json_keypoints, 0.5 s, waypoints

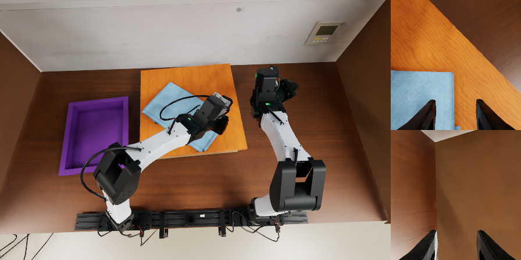R 419 -387 269, 49 -81 -31, -8 -40 91, 34. L 358 -138 166, 49 -51 -71, -61 -78 14, 35. Camera -33 -29 918, 42 0 -91, -3 -100 -1
{"right": {"points": [359.9, -289.1, 306.9, 421.2, -375.7, 244.6, 417.1, -397.3, 294.2]}, "left": {"points": [299.7, -76.8, 251.1, 341.4, -159.4, 169.9, 374.8, -116.8, 162.2]}}

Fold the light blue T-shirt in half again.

{"right": {"points": [363.7, -294.4, 314.3, 427.6, -379.5, 252.4, 422.4, -402.0, 302.3]}, "left": {"points": [297.5, -83.5, 229.7, 339.1, -165.8, 148.0, 372.7, -122.2, 140.1]}}
